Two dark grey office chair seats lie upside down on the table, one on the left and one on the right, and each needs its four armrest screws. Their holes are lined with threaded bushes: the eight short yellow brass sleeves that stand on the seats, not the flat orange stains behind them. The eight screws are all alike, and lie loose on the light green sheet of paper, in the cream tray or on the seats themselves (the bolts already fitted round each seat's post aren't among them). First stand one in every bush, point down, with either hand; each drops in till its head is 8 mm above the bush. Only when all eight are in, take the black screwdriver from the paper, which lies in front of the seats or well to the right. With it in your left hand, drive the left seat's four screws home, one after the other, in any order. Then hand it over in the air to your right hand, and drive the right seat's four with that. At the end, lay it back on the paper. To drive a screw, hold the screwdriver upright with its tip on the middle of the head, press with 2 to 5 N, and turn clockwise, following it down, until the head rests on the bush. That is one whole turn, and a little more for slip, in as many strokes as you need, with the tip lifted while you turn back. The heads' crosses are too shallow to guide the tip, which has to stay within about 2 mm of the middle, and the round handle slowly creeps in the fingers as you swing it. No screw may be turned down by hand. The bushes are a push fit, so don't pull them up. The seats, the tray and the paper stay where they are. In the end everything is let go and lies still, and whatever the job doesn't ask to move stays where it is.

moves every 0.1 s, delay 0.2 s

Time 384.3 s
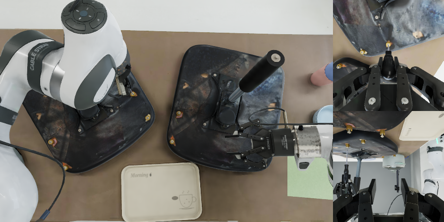C581 R548659244409542495505499400045e604580140 L471664294500600499474501597026e421601185

L499497496
L499496496
L499497497
L499498499
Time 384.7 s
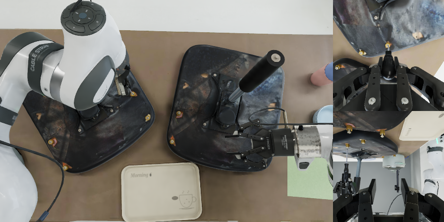C581 R548659244409542495505499400045e604580140 L470664294500600499474501597026e420601185

hold
L499501502
L500502502
L500502502
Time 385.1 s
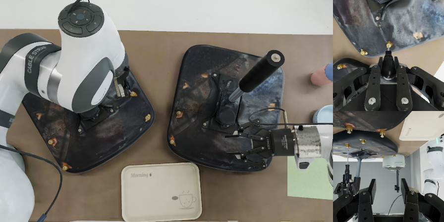C581 R548659244409542495505499400045e604580140 L470663293500600499474501597026e420600184

L500501502
L500501502
L500501502
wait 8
L503501502
L506501502
L505501502
L504500502
L503499503
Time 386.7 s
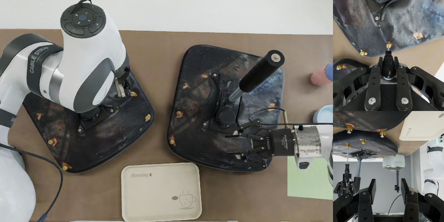C581 R548659244409542495505499400045e604580140 L470664293500600499474501597026e420600184

L502499503
L502499503
L502499502
L502499502
L502500501
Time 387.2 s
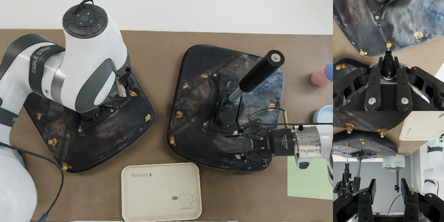C581 R548659244409542495505499400045e604580140 L471665293500600499474501597026e420600184

hold
L501501499
L500501499
hold
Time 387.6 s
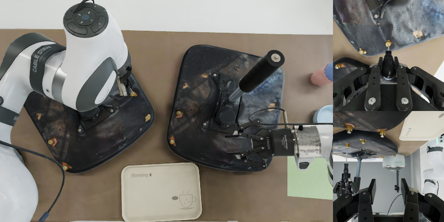C581 R548659244409542495505499400045e604580140 L472665294500600500474500597026e421601185

L498501499
L498501499
L498501499
L498501499
L498502499
L498502499
L498502499
L499502499
L499502499
L500502498
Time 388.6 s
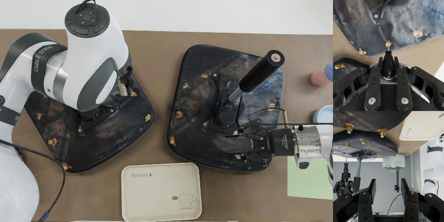C581 R548659244409542495505499400045e604580140 L471665294500600499474501597026e421601185

L500502498
L500502498
L500502498
L500502499
L499501499
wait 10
